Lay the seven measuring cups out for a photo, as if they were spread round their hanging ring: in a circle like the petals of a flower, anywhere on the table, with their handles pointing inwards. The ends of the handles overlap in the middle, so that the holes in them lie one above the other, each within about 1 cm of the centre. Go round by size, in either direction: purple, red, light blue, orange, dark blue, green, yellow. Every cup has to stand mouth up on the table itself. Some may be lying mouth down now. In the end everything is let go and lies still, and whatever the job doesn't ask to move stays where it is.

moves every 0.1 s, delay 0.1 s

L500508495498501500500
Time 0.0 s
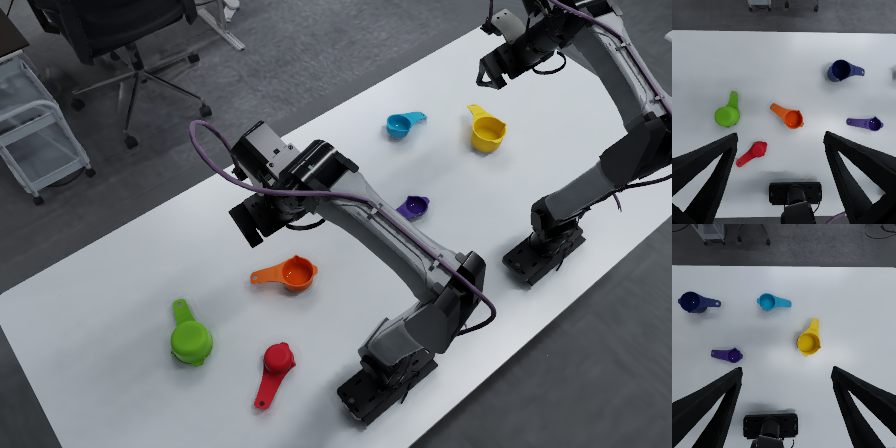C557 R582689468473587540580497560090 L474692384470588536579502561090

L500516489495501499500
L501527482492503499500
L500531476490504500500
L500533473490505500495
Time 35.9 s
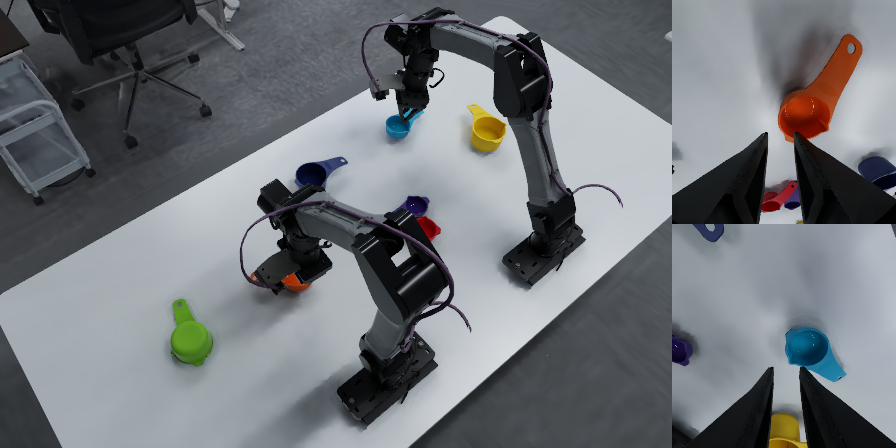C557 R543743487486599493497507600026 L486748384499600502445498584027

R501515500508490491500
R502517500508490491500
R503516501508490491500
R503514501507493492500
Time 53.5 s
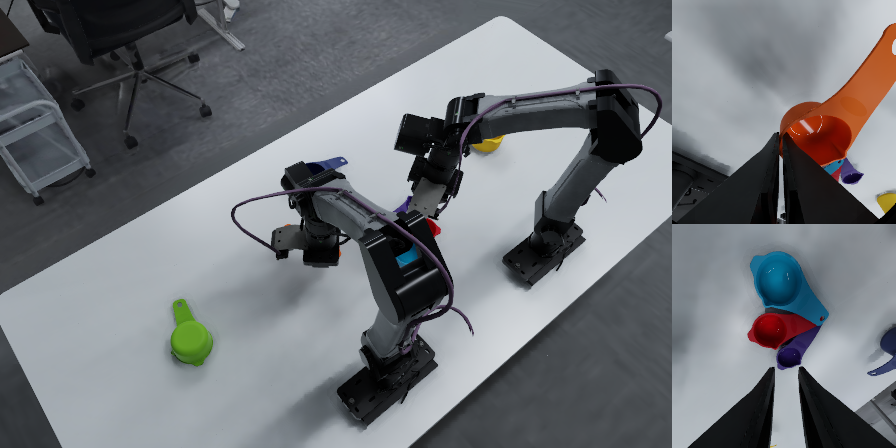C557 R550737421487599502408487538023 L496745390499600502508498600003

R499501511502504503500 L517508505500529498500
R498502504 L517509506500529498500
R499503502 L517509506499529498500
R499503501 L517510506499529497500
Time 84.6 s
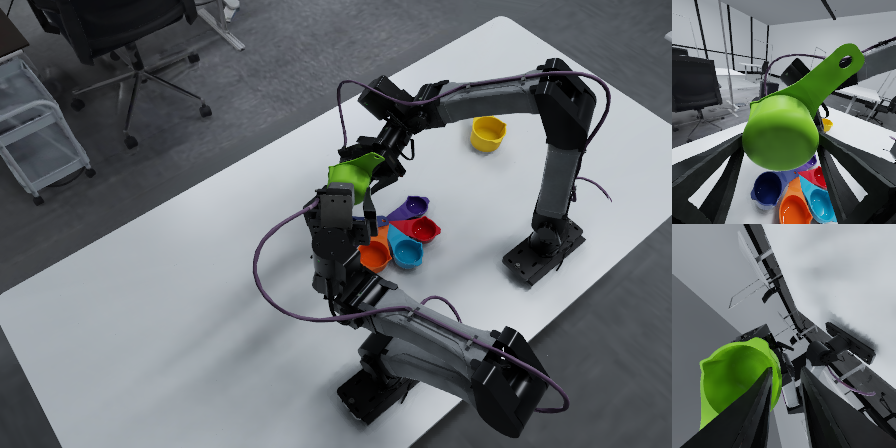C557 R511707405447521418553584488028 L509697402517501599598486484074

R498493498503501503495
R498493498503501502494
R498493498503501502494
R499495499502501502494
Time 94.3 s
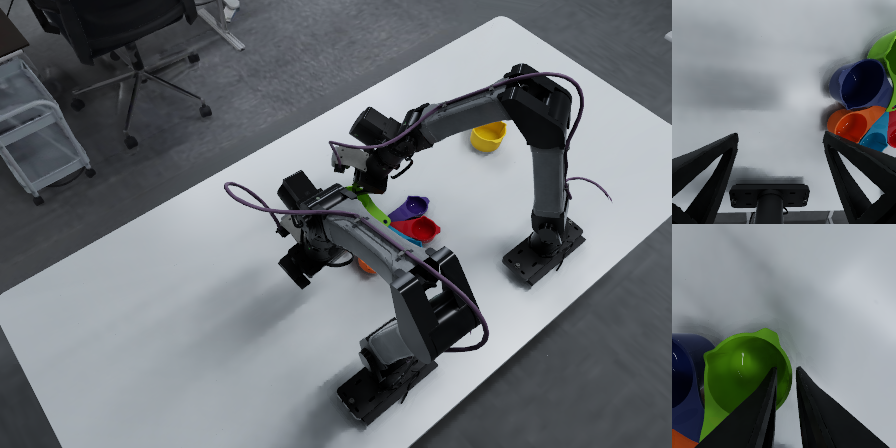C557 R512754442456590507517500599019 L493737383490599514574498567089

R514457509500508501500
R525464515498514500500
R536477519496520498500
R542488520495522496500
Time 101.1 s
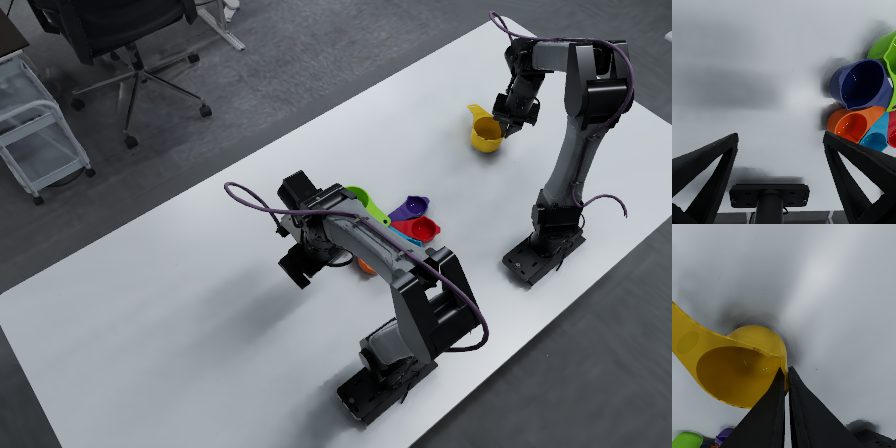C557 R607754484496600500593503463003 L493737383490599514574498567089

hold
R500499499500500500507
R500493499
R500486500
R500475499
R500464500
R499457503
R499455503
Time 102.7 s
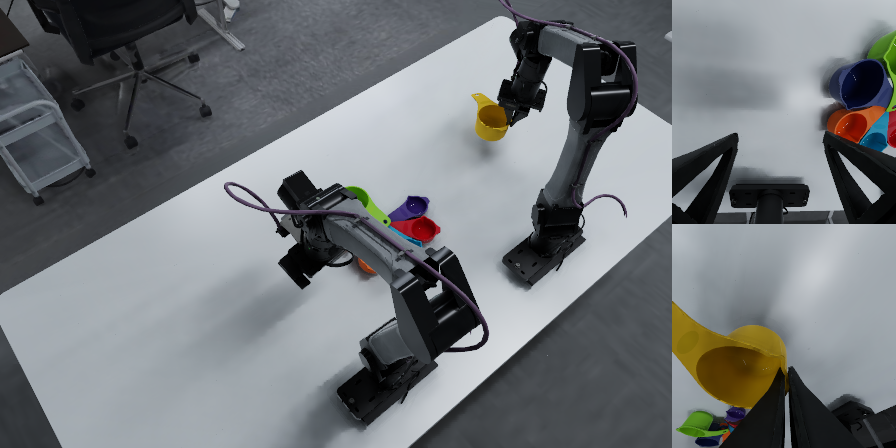C557 R607742483497600497593502463003 L493737383490599514574498567089

R500496502
hold
hold
hold
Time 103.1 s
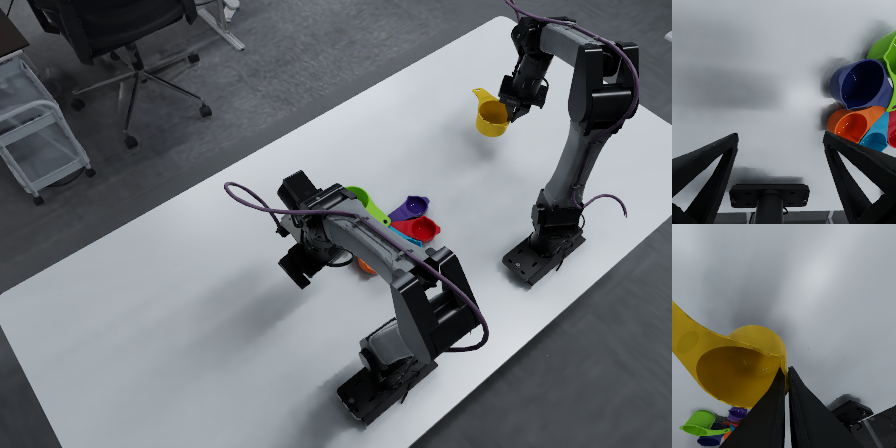C557 R607740484497600499593503463003 L493737383490599514574498567089

hold
R493501497500493500500
R486501494500487500500
R479501491500480500500
R474502487500475500500
R474503485499473500500
R475505484499472500500
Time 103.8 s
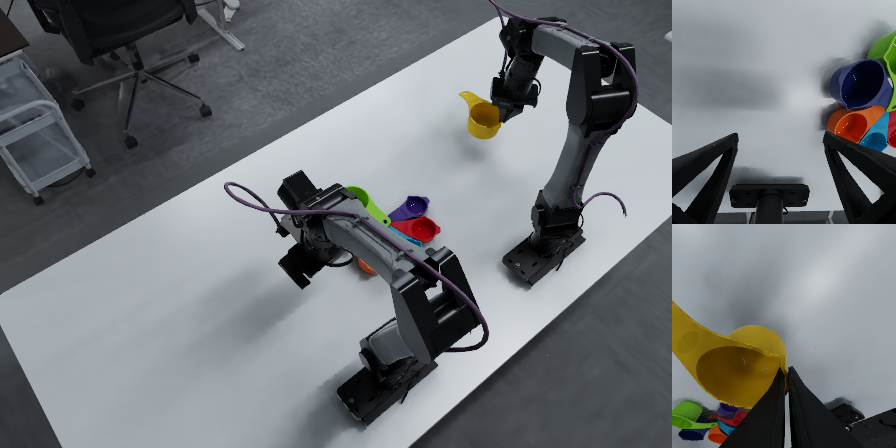C557 R601739482497600500598503481003 L493737383490599514574498567089

R475505485499472500500
R475505485499472499500
R475504485499472500500
R475504485499472500500
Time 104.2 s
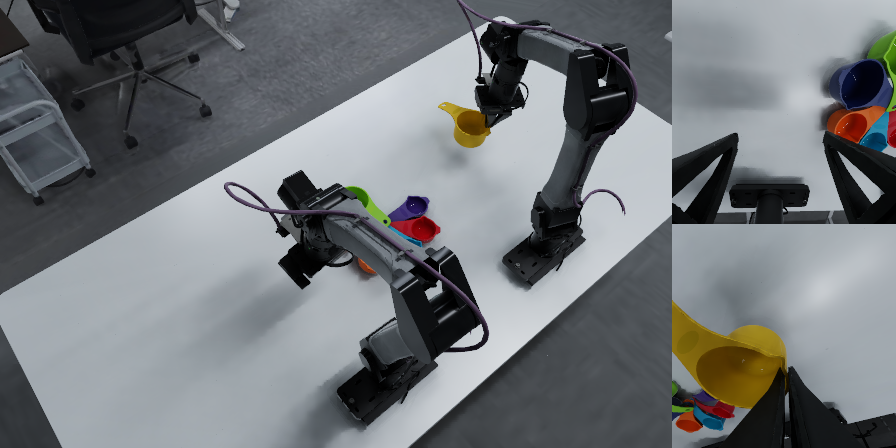C557 R592740478497600499600503509003 L493737383490599514574498567089

R476505485499472500500
R476505484498471499500
R476505484498471499500
R476505485498472499500
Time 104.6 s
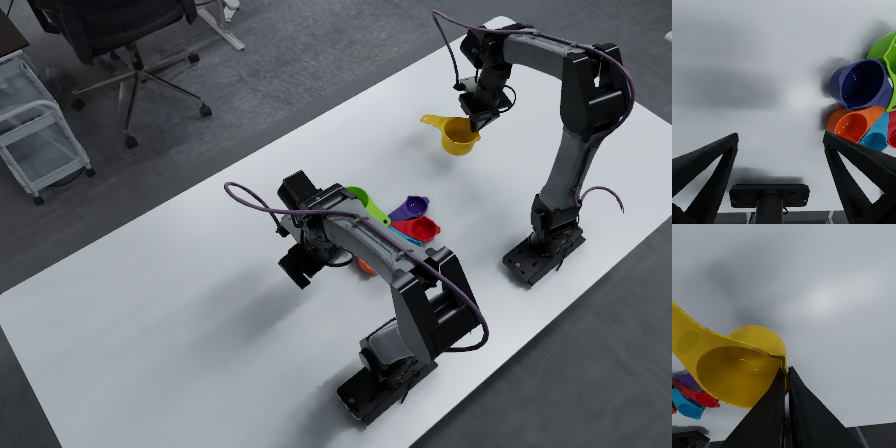C557 R583740475498600499593503536003 L493737383490599514574498567089

R476505486498472500500
R475505487498472500500
R474506488498472499500
R473506488498471499500
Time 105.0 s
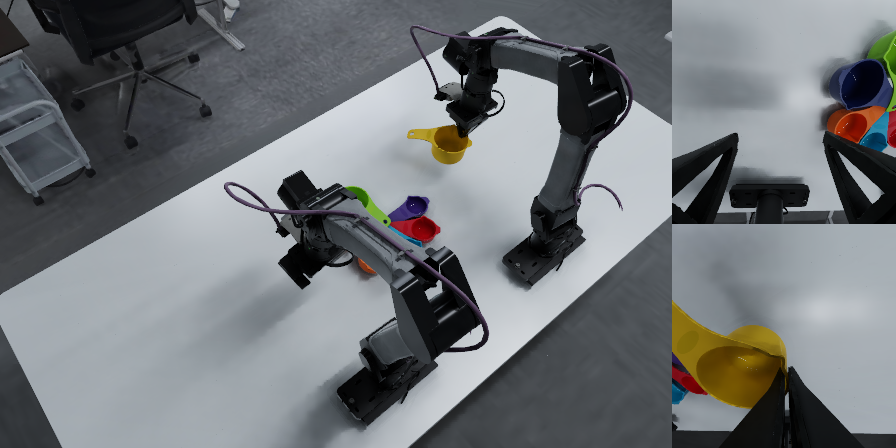C557 R575739470498600499580502560003 L493737383490599514574498567089

R473508488497471499500
R475508487497472499500
R474508487497472499500
R474508487497472499500
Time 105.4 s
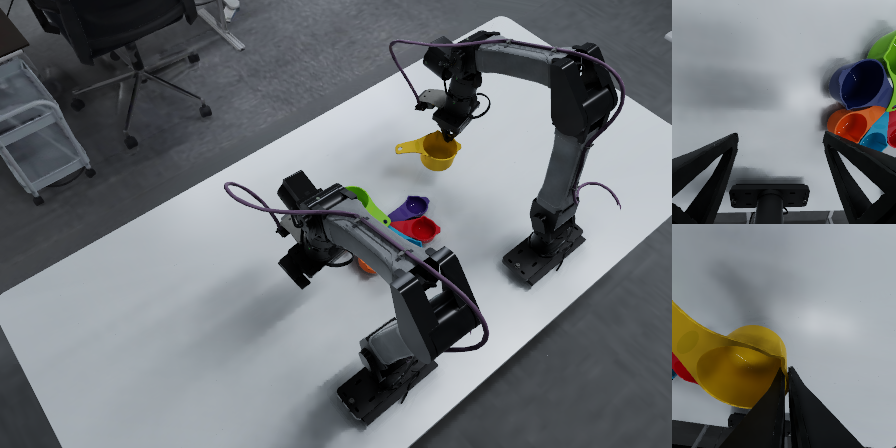C557 R566739467498600499560502580003 L493737383490599514574498567089

R474508487497471498500
R474508487497471498500
R475508486497471498500
R475508486497472498500
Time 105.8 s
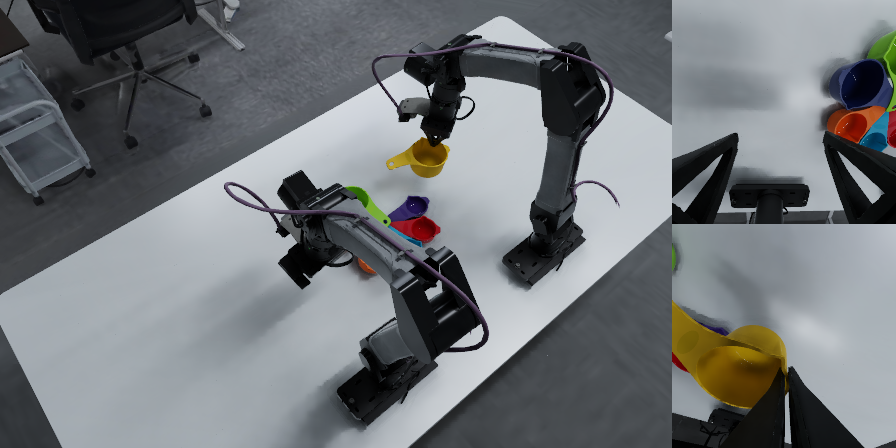C557 R558740463499600499535502594003 L493737383490599514574498567089

R476509486497472498500
R475509486497471498500
R476509486496471498500
R475509485496471498500
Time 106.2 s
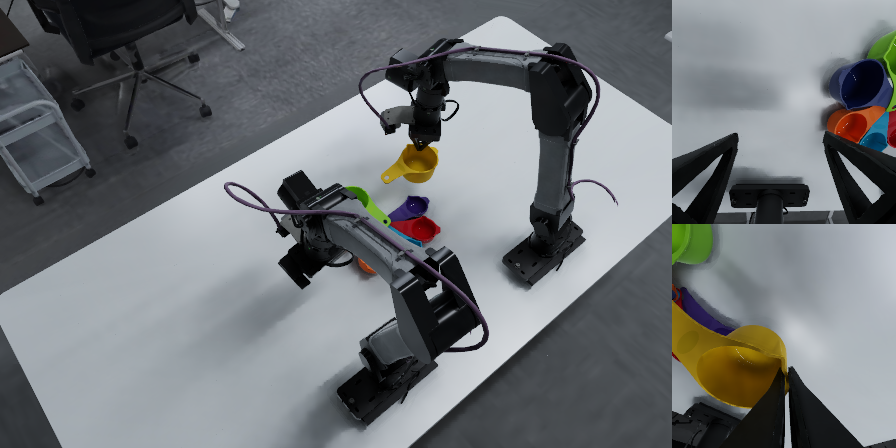C557 R549740460500600499508501600003 L493737383490599514574498567089

R476510485496471497500
R476510484496471497500
R476510484496471497500
R477510484496471497500
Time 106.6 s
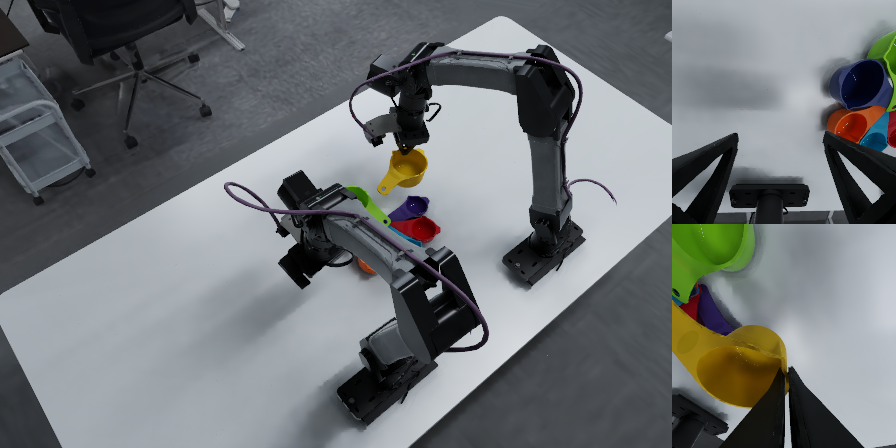C557 R540740456500600499480501598003 L493737383490599514574498567089

R478510484496471497500
R478511484496471496500
R480512484496472496500
R482513485496475496500
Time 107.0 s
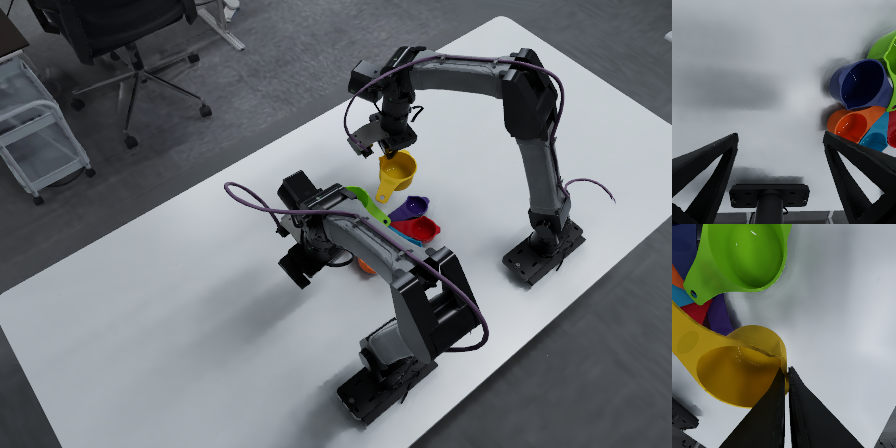C557 R532740453500600499454501589003 L493737383490599514574498567089

R488513487496479496500
R493516489497484496500
R496518491497488496500
R497520492497490496500
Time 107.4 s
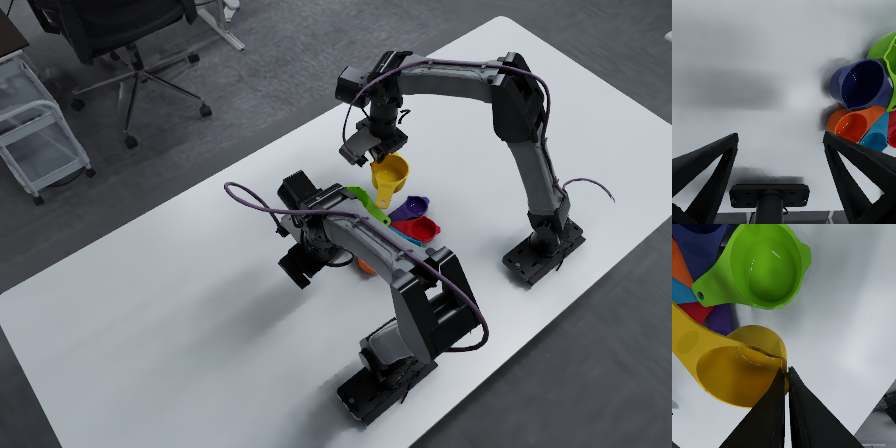C557 R527740451500600499438501578003 L493737383490599514574498567089

R497521493497492496500
R496521494497493496500
R495521494497493497500
R495519495497494498500
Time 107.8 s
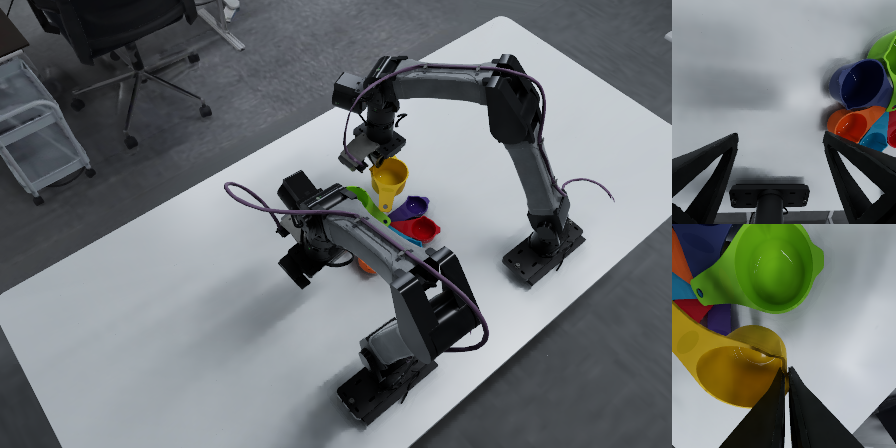C557 R527743450502600498433503574003 L493737383490599514574498567089

R496516495498496498500
R498513495498497498500
R499513495497497498500
R500513495497498497500
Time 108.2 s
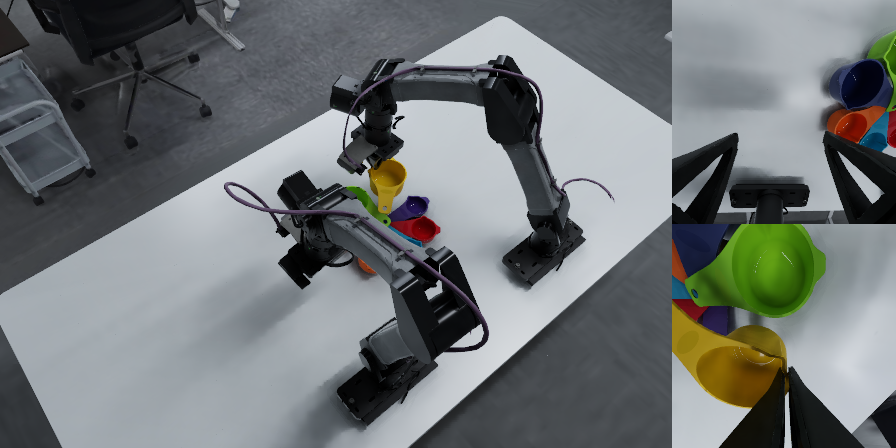C557 R526744450502600499431502572003 L493737383490599514574498567089

R500513495497498497500
R500512495497499498500
R499507496
R499502497
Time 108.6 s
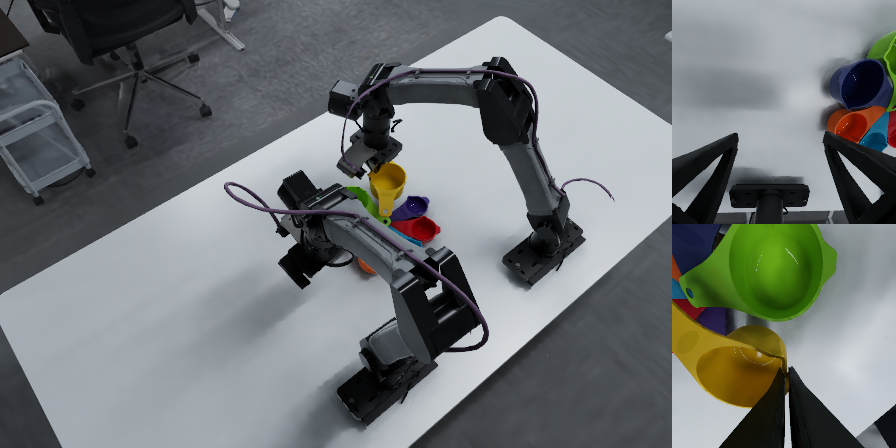C557 R526747449504600498430505571003 L493737383490599514574498567089

R500501497
R501501498
hold
hold
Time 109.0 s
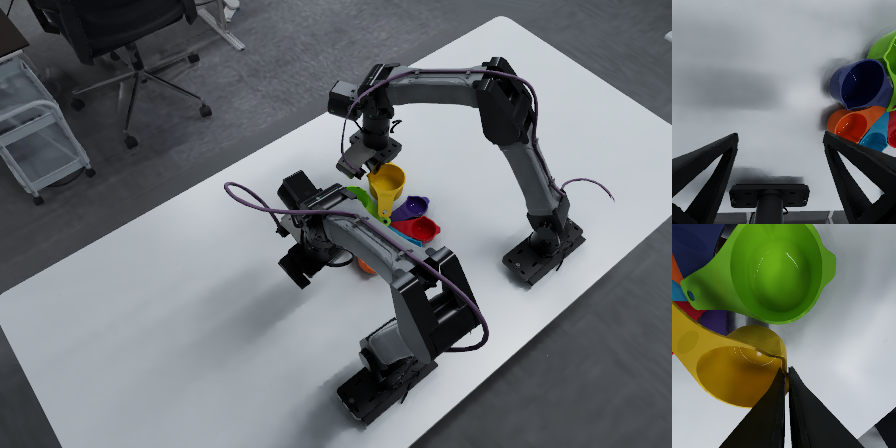C557 R525747449504600497430505571003 L493737383490599514574498567089

hold
hold
hold
hold
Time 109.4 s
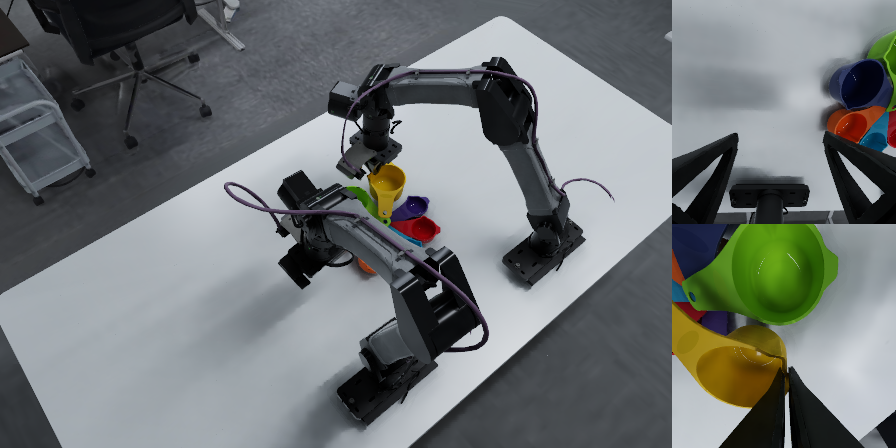C557 R525748448504600496430505571003 L493737383490599514574498567089

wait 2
R501504500
R501510499501500500500
R501513500
R499513501
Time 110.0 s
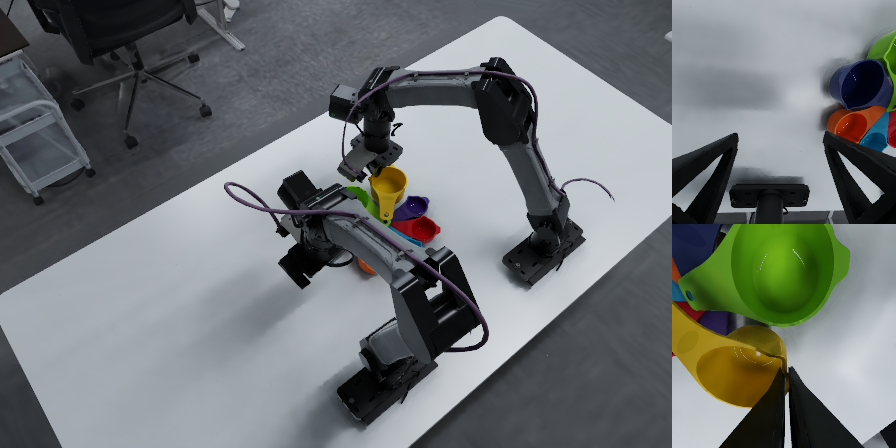C557 R527750448505600496430507571003 L493737383490599514574498567089

R496509502
R496508502
R497505502
R498504501
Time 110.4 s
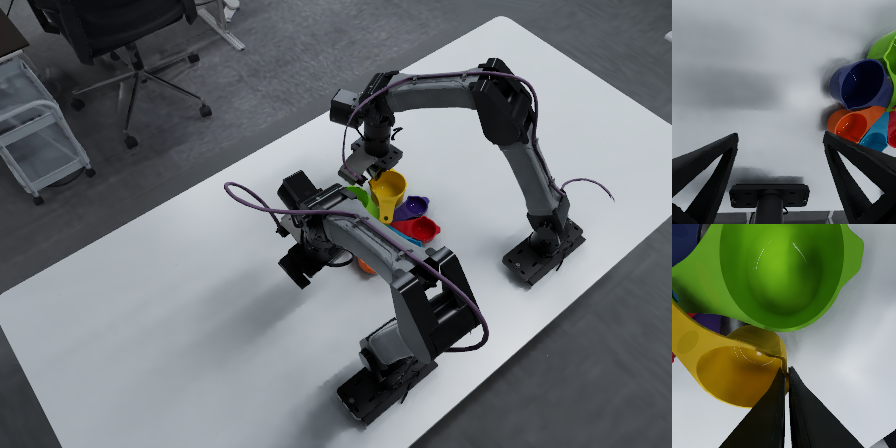C557 R526753448504600496430505571003 L493737383490599514574498567089

R499503501
R499502500
R500502500
R500502500
R500502500501500499516
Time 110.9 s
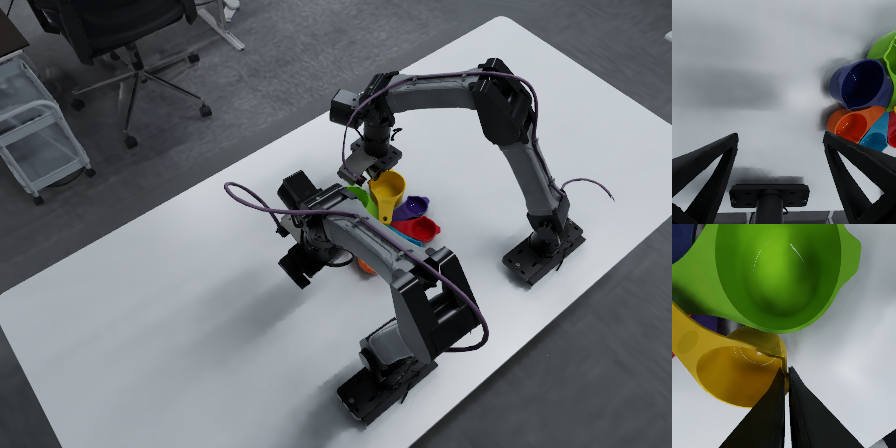C557 R526753448503600496430505571003 L493737383490599514574498567089

R500502501501500499516
R500501501501500499510
hold
hold
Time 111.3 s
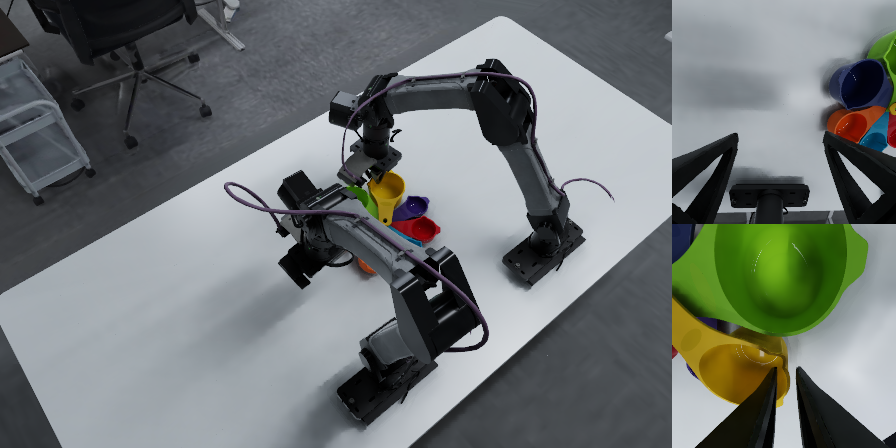C557 R526754448504600496429505571018 L493737383490599514574498567089

hold
R500490501
R499481501
R500468500
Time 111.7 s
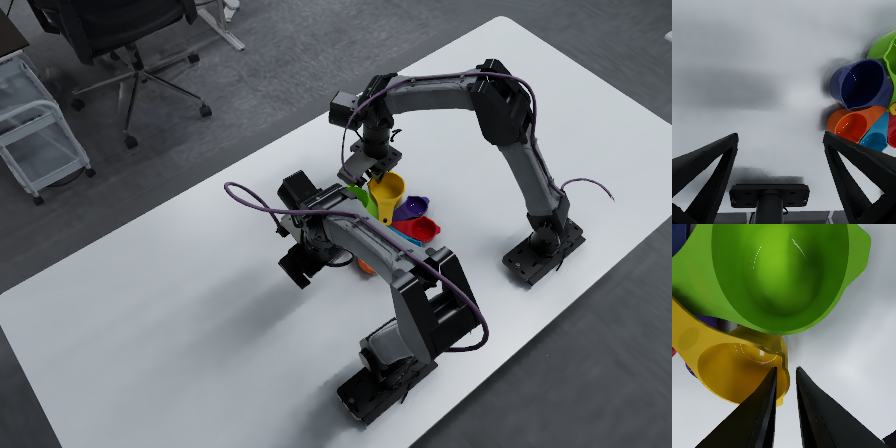C557 R526753448505600497429505571018 L493737383490599514574498567089

R502459499
R511455495
R518453491
R525451488500500500526
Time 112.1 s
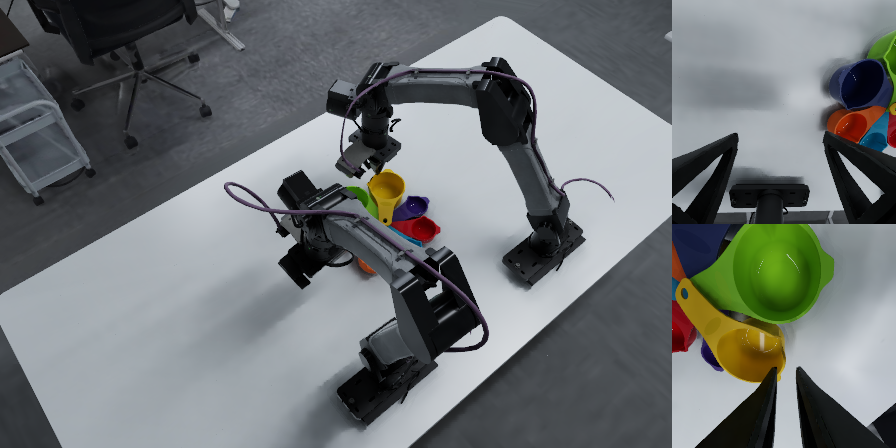C557 R526745448505600497429506571018 L493737383490599514574498567089

R527448488500500502526
R528449487501500502514
R531454486
R525470489
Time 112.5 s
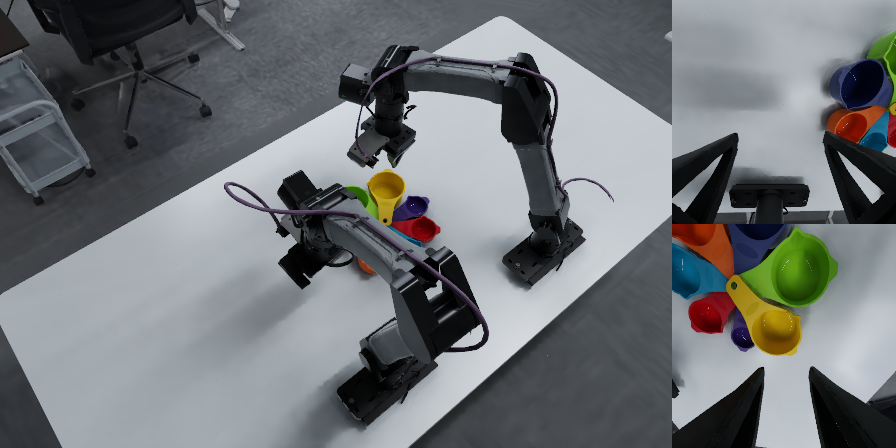C557 R532732445503600498429504571045 L493737383490599514574498567089

R517482492
R511491495
R508493496
R506494497
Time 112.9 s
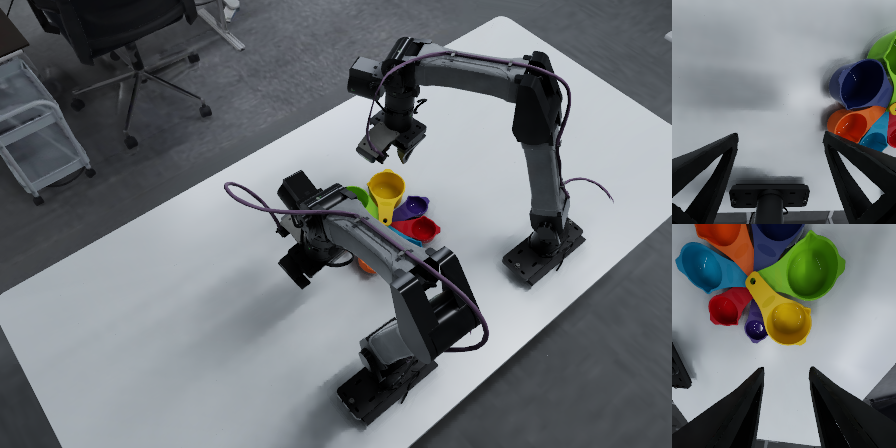C557 R535727444504600497429505571045 L493737383490599514574498567089

R506493497
R505493498
R503493499
R501495499
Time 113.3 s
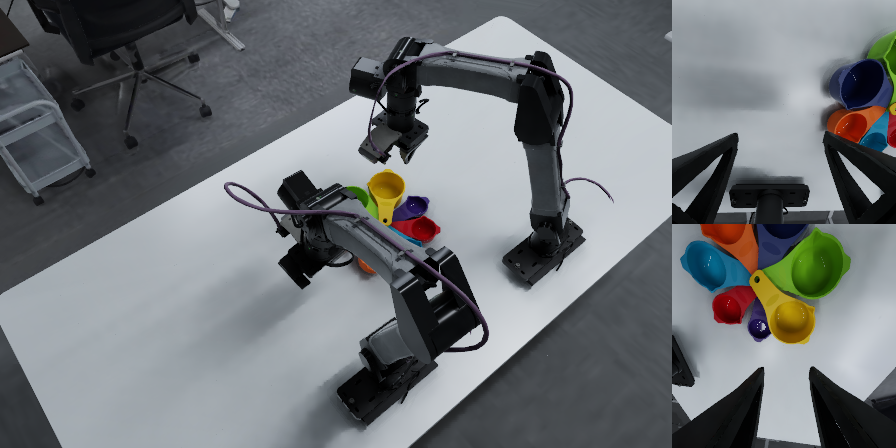C557 R537727443505600497429505571045 L493737383490599514574498567089

hold
hold
hold
hold
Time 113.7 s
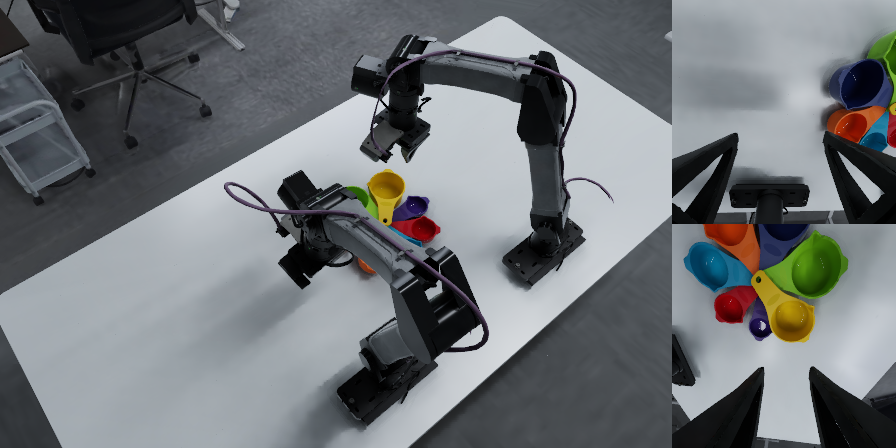C557 R537726443504600498429505571045 L493737383490599514574498567089

hold
hold
hold
hold
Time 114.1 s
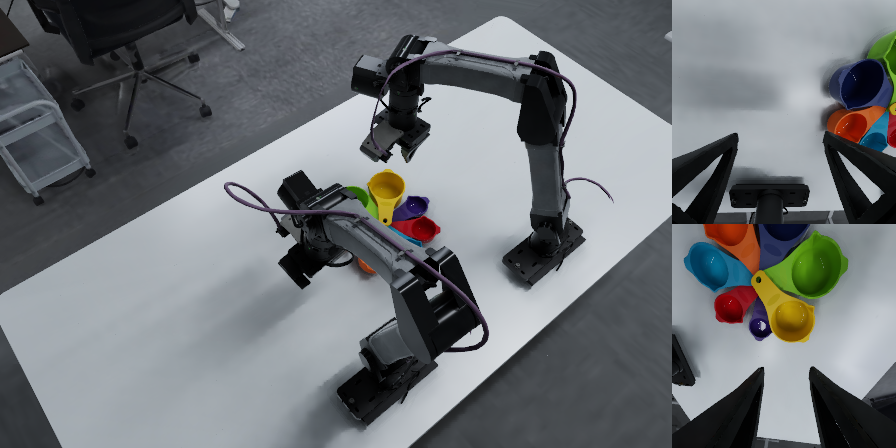C557 R537726443504600498429505571045 L493737383490599514574498567089

hold
hold
hold
hold
